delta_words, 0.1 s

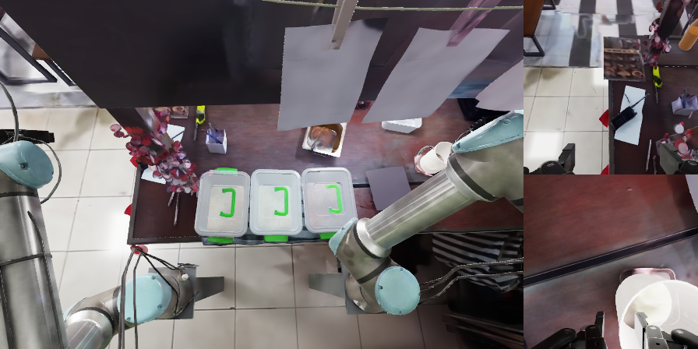R 772 986 440, -3 100 1, -96 -3 27, 36. L -545 571 305, 0 89 46, 100 -1 3, 88. Camera 1094, 0 94 35, 100 0 0

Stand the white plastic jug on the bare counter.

R down 2 near 1 close 36
